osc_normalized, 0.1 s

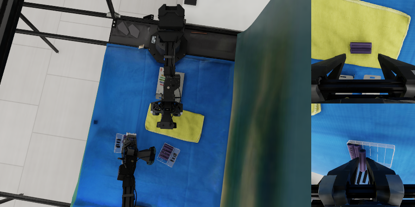R -119 -81 37, -21 32 -93, -3 -95 -32, 12. L 46 93 58, 2 -20 -98, -99 -11 1, 65. Camera 25 -94 1302, -3 18 -98, 99 16 0

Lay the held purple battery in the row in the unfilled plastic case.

[0.000, -0.001, -0.003, 0.000, 0.000, 0.000, 0.81, 0.000, 0.000, 0.000, 0.000, 0.000, 0.000, -1.00]
